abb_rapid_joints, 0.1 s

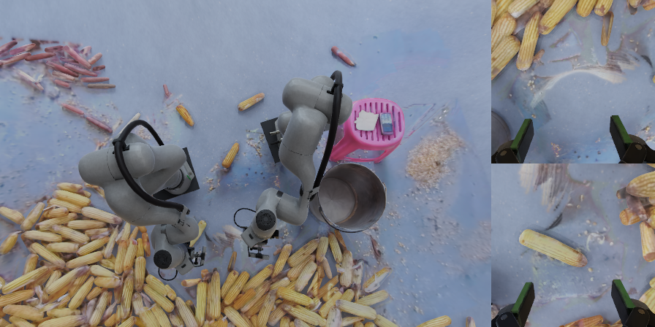R joints 26 -12 -35 -166 -1 156 -71, 351 -354 201, 2 10 -99, 91 -42 -3, 86. L joints -11 -5 -31 -140 3 146 -17, 392 -16 320, 19 -7 -98, -43 -90 -2, 86. Camera 307 -56 1672, -18 6 -98, 32 95 0
T_ROB_R: MoveAbsJ [26.2,-11.7,-35.2,-165.6,-1.2,156.0,-70.8], vmax, fine, tool0;
T_ROB_R: g_MoveTo 85.6;
T_ROB_L: MoveAbsJ [-11.1,-5.5,-31.3,-139.7,2.5,145.8,-17.3], vmax, fine, tool0;
T_ROB_L: g_MoveTo 85.6;

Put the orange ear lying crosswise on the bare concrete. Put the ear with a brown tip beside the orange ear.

T_ROB_R: MoveAbsJ [29.7,-8.6,-37.9,-164.4,2.5,157.1,-79.8], vmax, fine, tool0;
T_ROB_L: MoveAbsJ [-12.6,-4.7,-33.4,-142.6,3.9,149.1,-20.4], vmax, fine, tool0;
